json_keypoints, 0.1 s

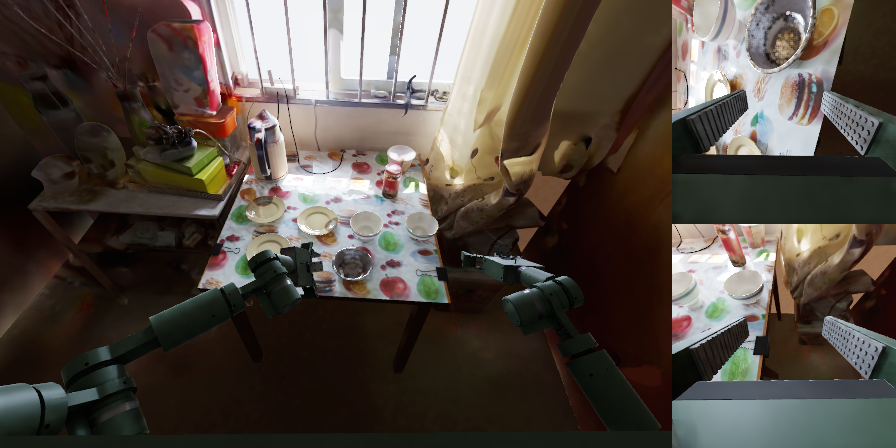R 672 -416 131, 75 1 -66, -2 -100 -5, 85. L 664 44 68, 50 -28 -82, -87 -11 -49, 85. Base. Camera 114 -1 860, 69 -1 -73, -1 -100 0
{"right": {"points": [582.4, -417.2, 210.5, 673.7, -363.1, 133.6, 671.3, -468.2, 128.7]}, "left": {"points": [603.9, 78.0, 166.7, 618.1, 38.3, 42.7, 709.2, 49.9, 94.0]}, "base": [0.0, 0.0, 0.000]}

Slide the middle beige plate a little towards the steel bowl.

{"right": {"points": [582.3, -417.4, 210.4, 673.6, -363.3, 133.6, 671.1, -468.4, 128.7]}, "left": {"points": [604.3, 77.4, 167.0, 618.3, 37.6, 42.9, 709.4, 48.6, 94.3]}, "base": [0.0, 0.0, 0.001]}
